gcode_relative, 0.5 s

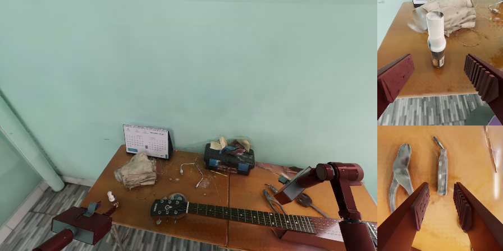R 511 -429 52, 33 -4 -94, 51 -83 22, 28. L 455 317 76, 77 -23 -60, -29 -96 0, 60. Base. Camera 102 1 781, 77 -3 -64, -3 -100 0

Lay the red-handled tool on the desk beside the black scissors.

T1 G91 G1 X67.8 Y67.3 Z48.8 A-5.8 B6.4 C24.7 S28.5
T2 G91 G1 X0.3 Y-0.4 Z0.0 A0.0 B0.0 C0.0 S59.6
M100 (base) 0.0 0.0 -0.1
